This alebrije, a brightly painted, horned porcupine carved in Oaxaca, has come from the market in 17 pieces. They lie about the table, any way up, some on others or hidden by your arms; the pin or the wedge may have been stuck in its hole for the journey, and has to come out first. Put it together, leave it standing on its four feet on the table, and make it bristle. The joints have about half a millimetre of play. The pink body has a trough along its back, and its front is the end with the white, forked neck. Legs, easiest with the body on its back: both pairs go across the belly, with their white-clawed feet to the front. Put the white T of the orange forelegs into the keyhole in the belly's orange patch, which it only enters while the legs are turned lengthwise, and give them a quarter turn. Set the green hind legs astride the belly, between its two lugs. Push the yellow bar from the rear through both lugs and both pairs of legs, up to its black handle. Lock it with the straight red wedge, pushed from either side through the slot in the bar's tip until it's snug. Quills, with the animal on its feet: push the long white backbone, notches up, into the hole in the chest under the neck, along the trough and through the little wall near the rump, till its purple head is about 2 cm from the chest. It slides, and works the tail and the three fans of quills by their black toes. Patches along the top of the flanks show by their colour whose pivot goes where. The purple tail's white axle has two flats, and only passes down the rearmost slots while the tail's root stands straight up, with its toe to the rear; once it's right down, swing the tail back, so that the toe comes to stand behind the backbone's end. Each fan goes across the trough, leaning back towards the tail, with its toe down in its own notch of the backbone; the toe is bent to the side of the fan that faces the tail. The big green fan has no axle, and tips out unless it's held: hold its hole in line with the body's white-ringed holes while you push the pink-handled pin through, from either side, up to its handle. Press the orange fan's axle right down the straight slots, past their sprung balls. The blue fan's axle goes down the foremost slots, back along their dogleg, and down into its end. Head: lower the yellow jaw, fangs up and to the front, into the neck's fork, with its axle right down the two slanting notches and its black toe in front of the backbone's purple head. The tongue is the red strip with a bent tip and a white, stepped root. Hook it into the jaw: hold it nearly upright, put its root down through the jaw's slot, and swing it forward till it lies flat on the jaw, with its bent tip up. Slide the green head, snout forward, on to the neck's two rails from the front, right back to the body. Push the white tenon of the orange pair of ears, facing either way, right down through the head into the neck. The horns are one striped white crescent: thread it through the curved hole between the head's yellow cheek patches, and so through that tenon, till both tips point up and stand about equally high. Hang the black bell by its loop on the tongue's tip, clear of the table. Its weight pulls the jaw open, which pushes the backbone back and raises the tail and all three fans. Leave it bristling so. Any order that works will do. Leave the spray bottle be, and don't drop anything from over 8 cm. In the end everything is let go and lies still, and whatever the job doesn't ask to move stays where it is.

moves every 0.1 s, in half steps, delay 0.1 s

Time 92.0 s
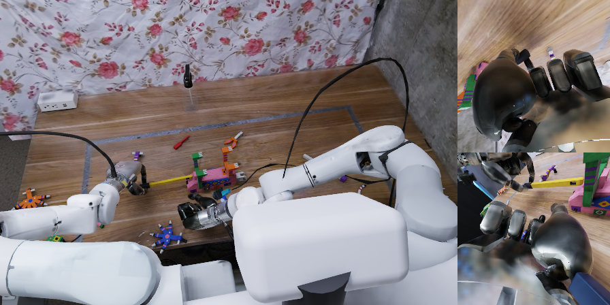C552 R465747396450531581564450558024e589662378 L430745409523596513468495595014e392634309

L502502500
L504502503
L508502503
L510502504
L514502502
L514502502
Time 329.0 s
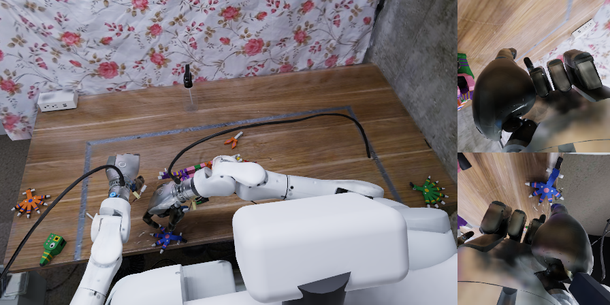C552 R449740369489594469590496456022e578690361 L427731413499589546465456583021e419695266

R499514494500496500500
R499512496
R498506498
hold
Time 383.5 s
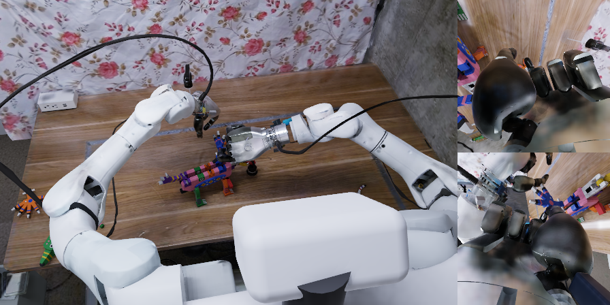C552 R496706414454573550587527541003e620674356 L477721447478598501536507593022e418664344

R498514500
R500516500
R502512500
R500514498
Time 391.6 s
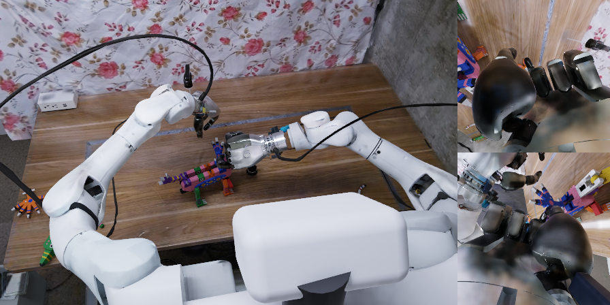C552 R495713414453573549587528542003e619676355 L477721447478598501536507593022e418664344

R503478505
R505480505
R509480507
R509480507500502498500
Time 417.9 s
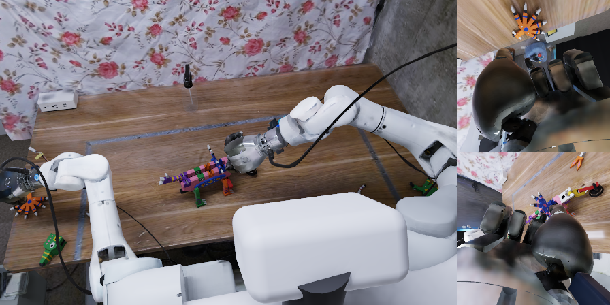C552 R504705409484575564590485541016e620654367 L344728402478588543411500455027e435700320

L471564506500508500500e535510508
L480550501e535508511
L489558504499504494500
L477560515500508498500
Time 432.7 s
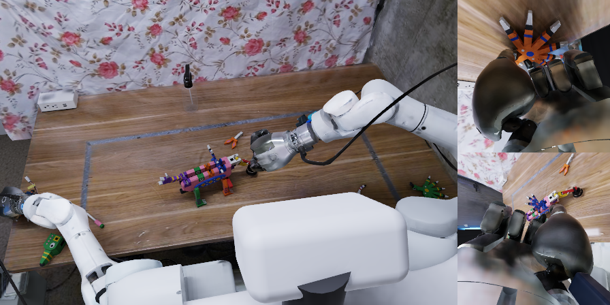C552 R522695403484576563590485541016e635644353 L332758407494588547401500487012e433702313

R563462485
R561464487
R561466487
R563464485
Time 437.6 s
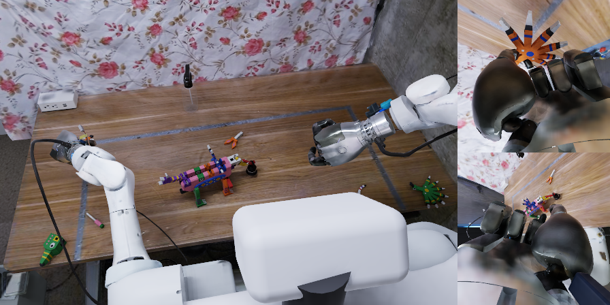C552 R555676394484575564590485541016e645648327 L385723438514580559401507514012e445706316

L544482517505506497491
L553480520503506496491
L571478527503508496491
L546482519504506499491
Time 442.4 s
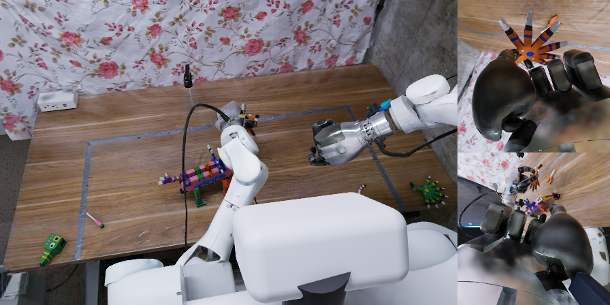C552 R555676394484575564590485541016e645648327 L517710447555574539431514571012e480703321

L537520482498506502491
L548520479499508504491
L565530470497514504491
L546522479498510502491
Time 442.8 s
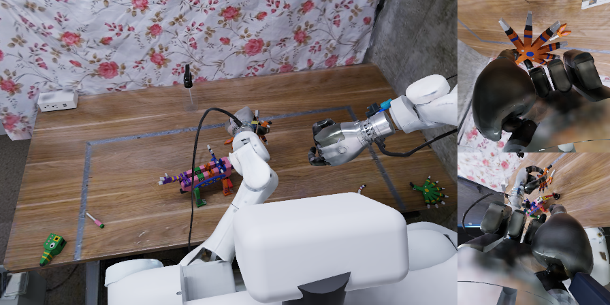C552 R555676394484575564590485541016e645648327 L527714443555576535435513575012e481704320

L538524478498508502491
L547530473497510504491
L564540463495514503491e501504492
L540526476496508501491e496502499
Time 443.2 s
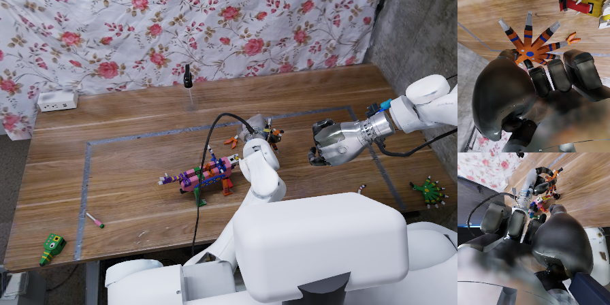C552 R555676394484575564590485541016e645648327 L536719438556577529441513580012e482704317

L530528478497508504491
L534532475499510506491
L550546463497514508491
L533534473497508504491
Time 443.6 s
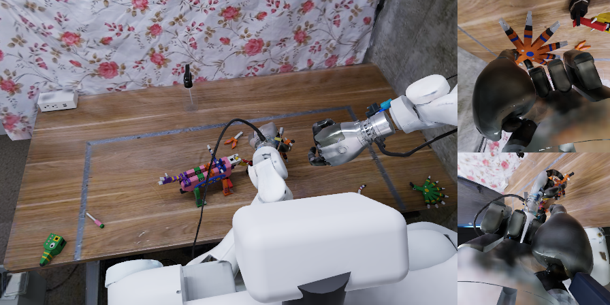C552 R555676394484575564590485541016e645648327 L544724434556579524446512583012e482705316

L528538474497508504491
L533546471497510506491e493504493
L542560462495512507491e493504493
L522538477497506506491
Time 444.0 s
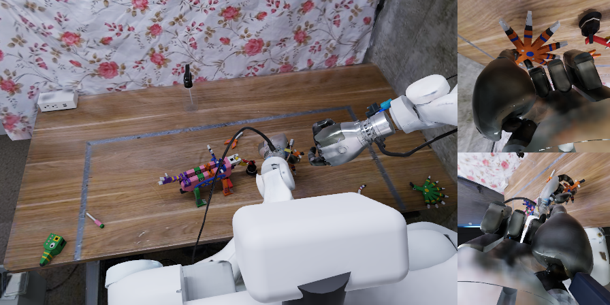C552 R555676394484575564590485541016e645648327 L551732428555582519452512587012e482706314

L515538482499506504491
L519548481499508506491
L522562473495510505491
L517546480497508504491
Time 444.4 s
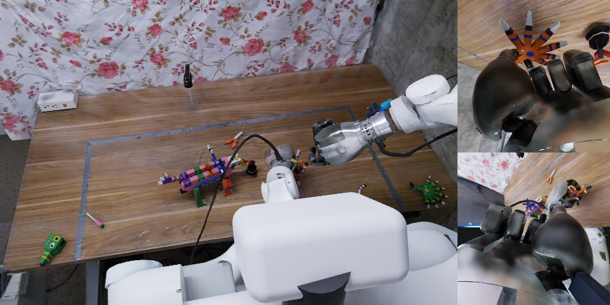C552 R555676394484575564590485541016e645648327 L556741424552584516456511589012e482706312

L508536487
L505534491498502502491
L505532491e493500505
L503524494498502502491e491500507
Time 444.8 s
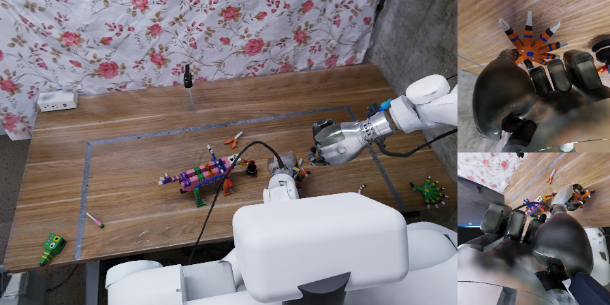C552 R555676394484575564590485541016e645648327 L558748422552585513459511590012e482707311

L498516500
L498514500
L502512498
L502514498
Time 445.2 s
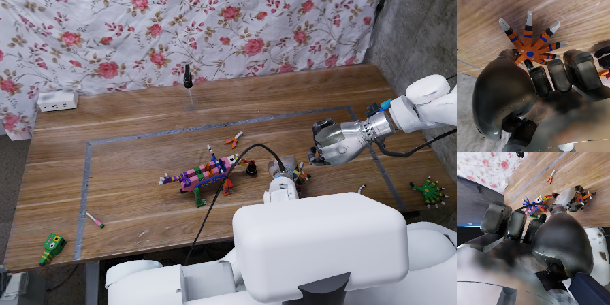C552 R555676394484575564590485541016e645648327 L558751421551585513459511591012e481707312

L500516498
L500514498
L500508498e493500505
Le493500507
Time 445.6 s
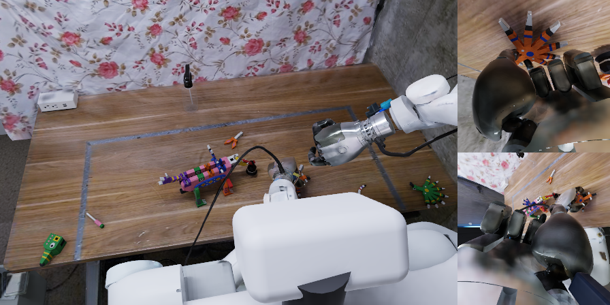C552 R555676394484575564590485541016e645648327 L558754421551585512459511591012e481707311

L498498502
L497496504
hold
hold
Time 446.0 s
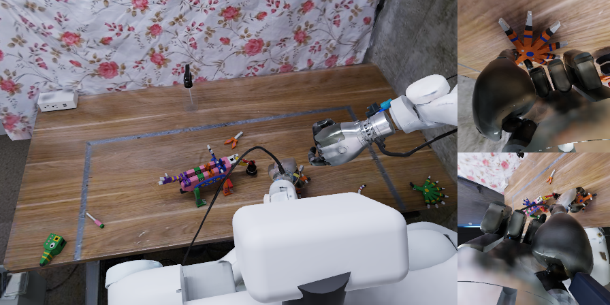C552 R555676394484575564590485541016e645648327 L558754421551585512459511591012e481707312

L498500502502500500491
L498504502
L500510500502502502491
L500516498
L498518498502500502491
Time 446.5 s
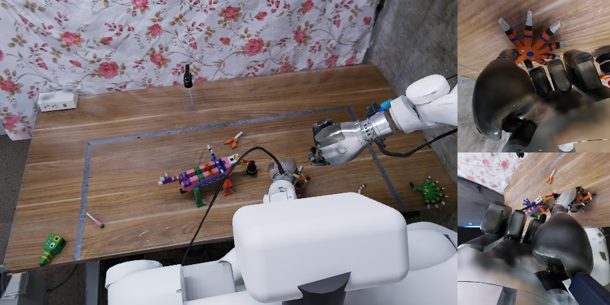C552 R555676394484575564590485541016e645648327 L558755422550585513460510591012e480707312

L498518500
L501520496502500500491
L501518496
L501516496
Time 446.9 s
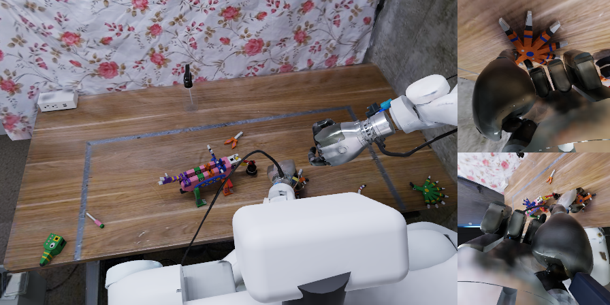C552 R555676394484575564590485541016e645648327 L558757422549586515459507591012e480707311

L500514498
L499512496e495500507
L499512496e493500507
L497510495
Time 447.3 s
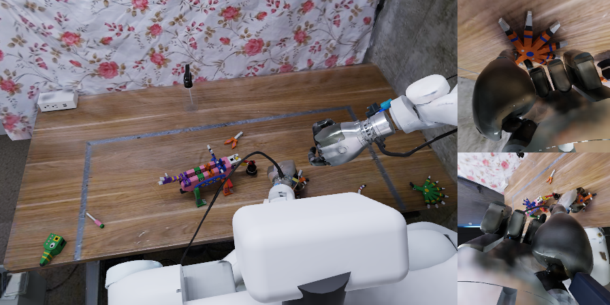C552 R555676394484575564590485541016e645648327 L558758422550585516459507591012e480707312

L497510493
L497510493
L497510493
L497510493
L497510495
L497510495
L499510496498500502530
L499510496498500502530
L499508496498500502520
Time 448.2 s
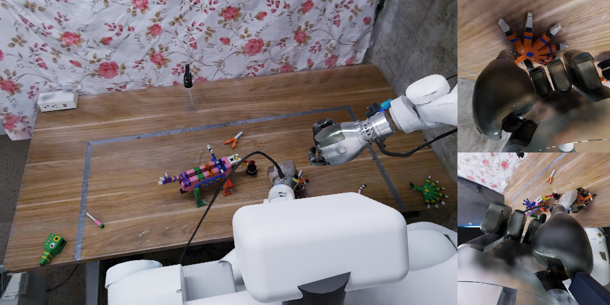C552 R555676394484575564590485541016e645648327 L558759422550585515460507591024e480707312

hold
hold
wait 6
L496492499
L492484499
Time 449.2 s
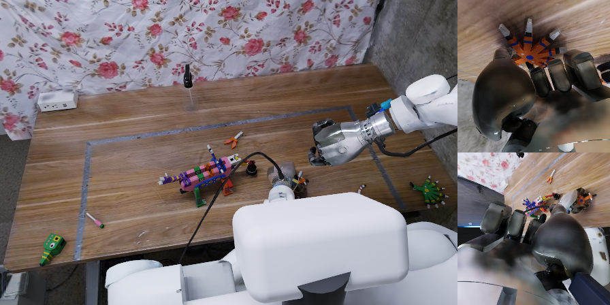C552 R555676394484575564590485541016e645648327 L558759421549586514460508591035e479707312

L480456501
L471430502
L462402508504502503484
L456390511503504505484
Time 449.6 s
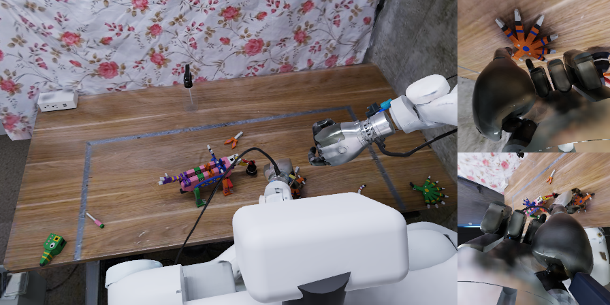C552 R555676394484575564590485541016e645648327 L553752420549587512460510591033e475708313

L449382518505506507493
L440382521505506507500
L434384522505504509500e448480547
L428386523505504509500e451478543
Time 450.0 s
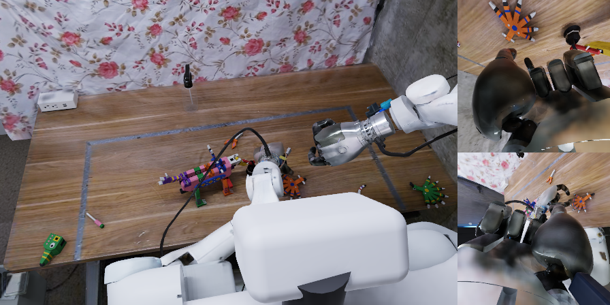C552 R555676394484575564590485541016e645648327 L543732420545589510463509592022e464705322

L426396519503506509500
L418400522502506510500
L409402524504508511500
L403406525504508513500
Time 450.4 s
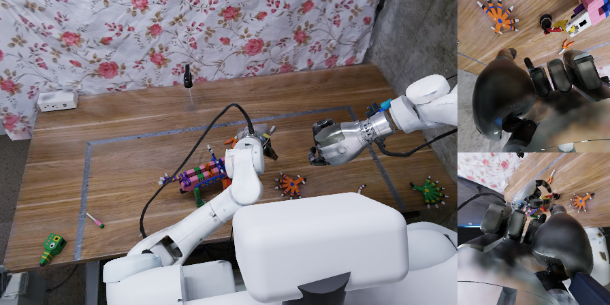C552 R555676394484575564590485541016e645648327 L529714422540592506467509594022e453700330

L407430524504506513500
L418446522504504511500
L423458516502504510500
L449470512503502507500
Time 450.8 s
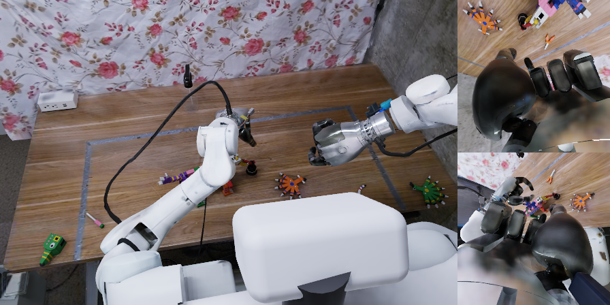C552 R555676394484575564590485541016e645648327 L512703424533594503471507595022e440693335

L447478514503502507500e448466506
L438488509499506508500e435462500
L414482519502504512500
L441482517505502509500
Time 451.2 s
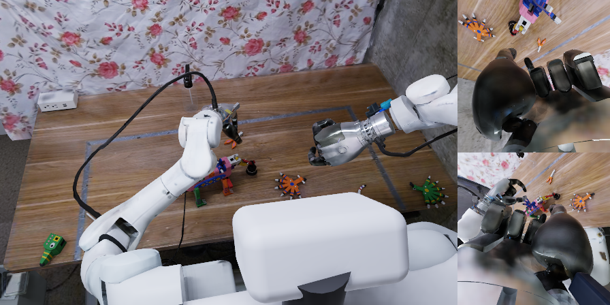C552 R555676394484575564590485541016e645648327 L501701425529596500474507596022e430687335

L446496512503502509500
L442510507501506508500e448470482
L423516512500504510500e439466474
L441506513500502510500
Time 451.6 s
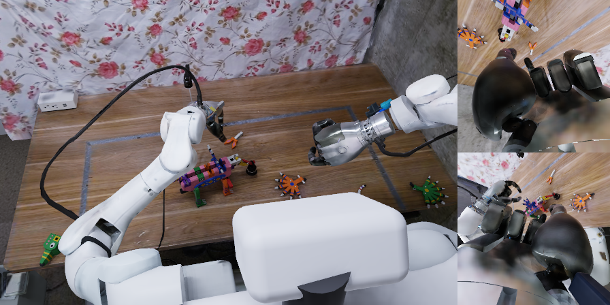C552 R555676394484575564590485541016e645648327 L491702427524597499477506597022e421683332

L448512512501502508500
L446524510501504508500
L430538509501504508500
L453530505499502506500
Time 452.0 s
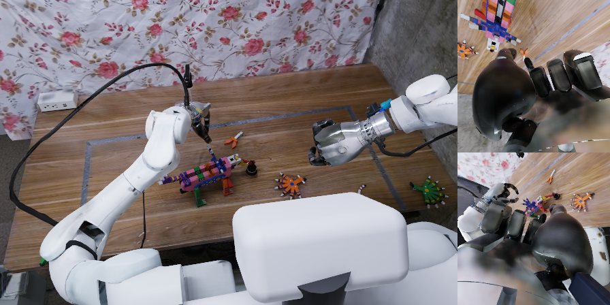C552 R555676394484575564590485541016e645648327 L480706429519598499479505598022e414680327

L455536505499502506500
L457542505499504506500e479492477
L443554505499504508500
L461536504499502506500
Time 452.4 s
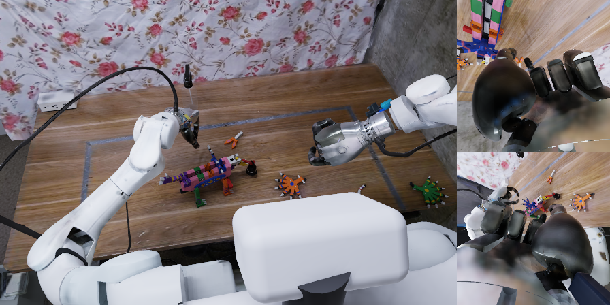C552 R555676394484575564590485541016e645648327 L471714430515599498481505598022e410679322

L471538502497502504500
L477536505499502504500
L475538502
L482532501500502502500
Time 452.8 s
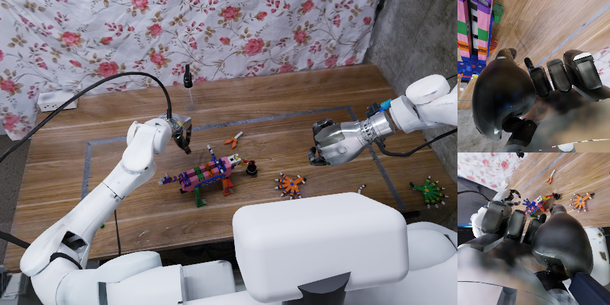C552 R555676394484575564590485541016e645648327 L465721431512599497482506598022e408679319

L486528500
L490520500500502502500
L494516501
L496514501
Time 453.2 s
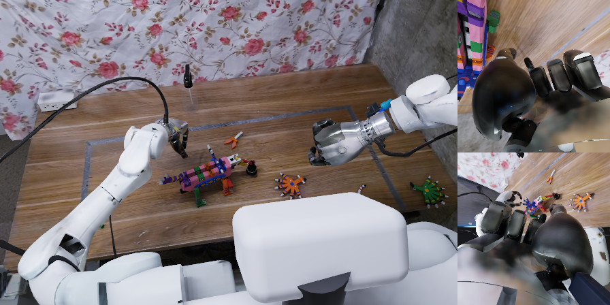C552 R555676394484575564590485541016e645648327 L462726431511599496483506598022e408679318

L494514501
L496514501502502502500
L496514501
L498512500
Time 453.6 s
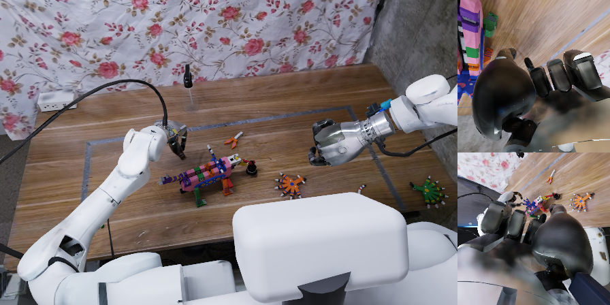C552 R555676394484575564590485541016e645648327 L460729431510599496483505598022e408679317

L500506500
hold
hold
hold
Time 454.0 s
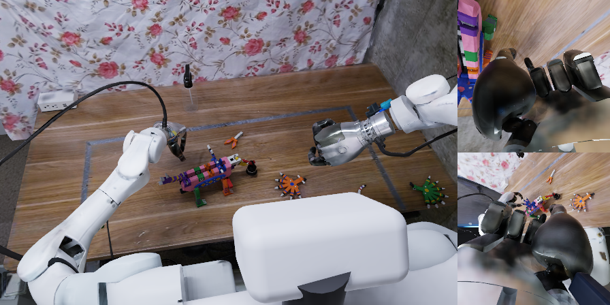C552 R555676394484575564590485541016e645648327 L460730431510599496483505598022e408679317

hold
hold
hold
R498506502498504502540
R495514505498510502540
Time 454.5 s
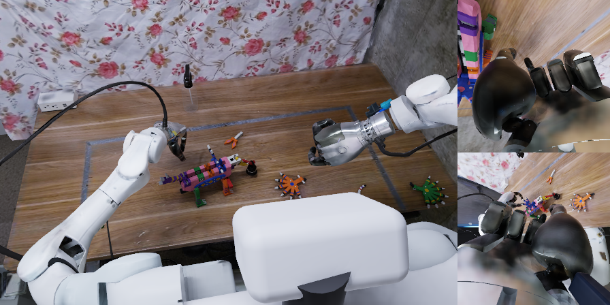C552 R555676394484575564590485540026e645648327 L460730431510599497483505598022e408679317

R493530509495522505518
R488542510491530507500
R486550510489532508500e503510480
R488554512489534508500
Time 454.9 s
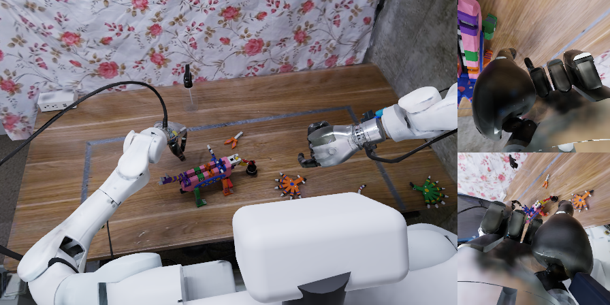C552 R553682396492577563596490525054e646650325 L460730431510599497483505599022e408679317

R488556512489536508500
R486556510489536508500
R485558508489536508500
R485558506489534508500
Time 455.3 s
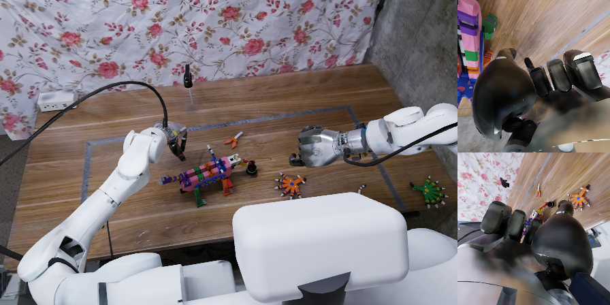C552 R551692400504581559600496499054e646653322 L460730431510599497483505599022e408679317

R483558505489534508500e490546498
R483558505487536508500e487554504
R477554507488534510500
R478554509489534508500
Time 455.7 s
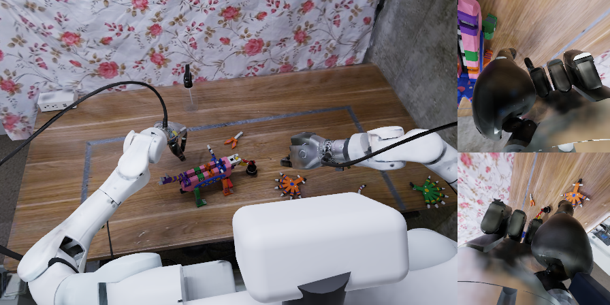C552 R549703403514585551596501473054e644660321 L460730431510599497483505599022e408679317

R481556507489534508500
R483556507489534508500e472572510
R481556507489534508500e462590508
R470552508490534513500
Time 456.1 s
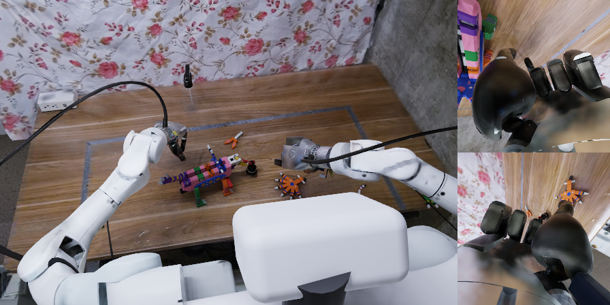C552 R547713407522589540586503448054e641669323 L460730431510599497483505599022e408679317

R474550508490534511500
R475554506488534510500
R476554508488534510500
R476554508488534510500
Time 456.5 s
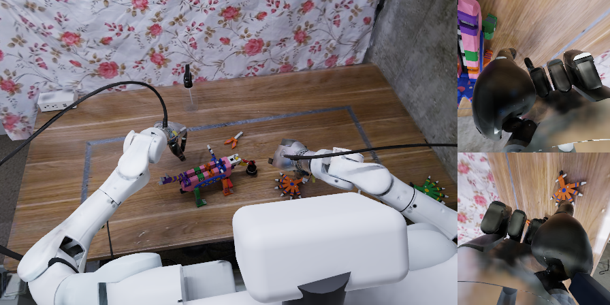C552 R543723410524593529569504428054e632684325 L460730431510599497483505599022e408679317

R478552509489534508500
R479546507491530509500
R481532505493520507500
R485528504495516505500e474518508
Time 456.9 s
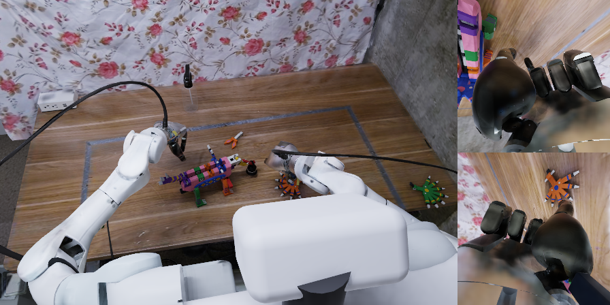C552 R541732412524595517551503414054e621695325 L460730431510599497483505599022e408679317

R489522506495516503500e478514511
R490522502495512503500
R490516502497510504500
R493516503496510501500
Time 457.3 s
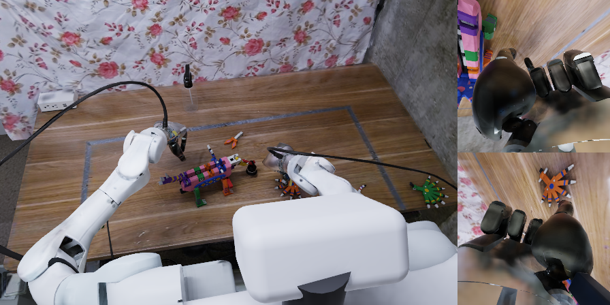C552 R539737413524596512542502409054e616698326 L460730431510599497483505599022e408679317

R494510501496506501500
R493508503498506502500
R493510503500510502500
R494512501497508504500
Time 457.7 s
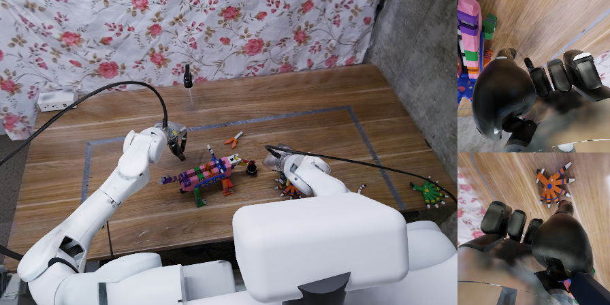C552 R539739414523597509536500407054e613700327 L460730431510599497483505599022e408679317

R494508499e497500506
hold
hold
hold
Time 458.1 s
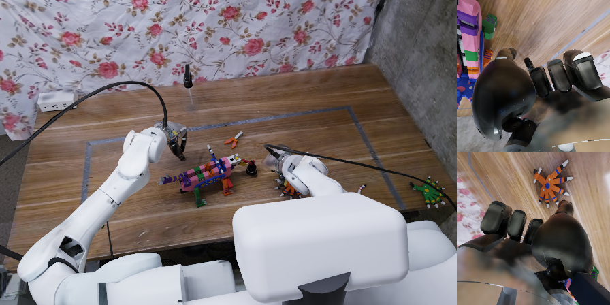C552 R538740414522597508534500406054e612701327 L460730431510599497483505599022e408679317

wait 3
R502512498500494500500
R505524495500488500500
R515544492500482498500
R519552493502480498500
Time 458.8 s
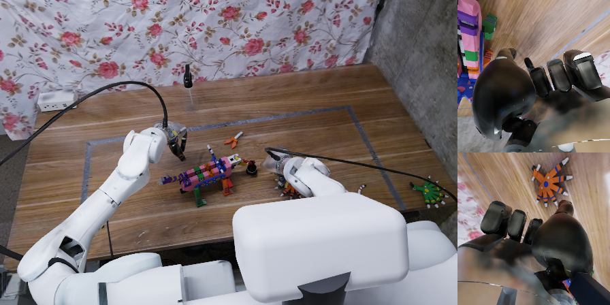C552 R537743414521597510540501408054e615699326 L460730431510599497483505599022e408679317

R522546491500486498500
R517538495498492498500
R512532500
R510528502500496500500
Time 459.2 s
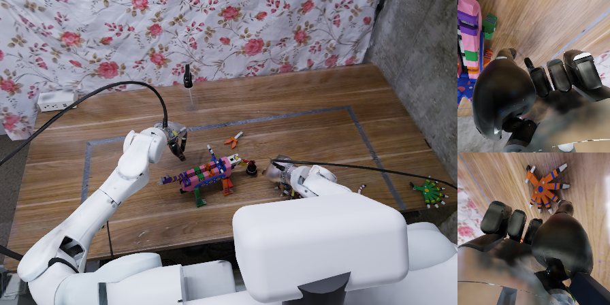C552 R540751413520597512548501412054e621696323 L460730431510599497483505599022e408679317

R508524499
R507516497
R504512499
R504512503
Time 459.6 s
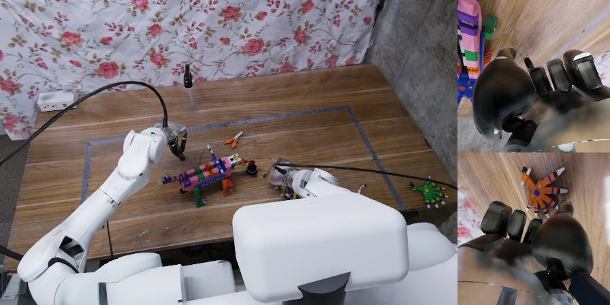C552 R541755413520597512549501413054e622696321 L460730431510599497483505599022e408679317

R504516501
R502512498
R501508496
R500506498
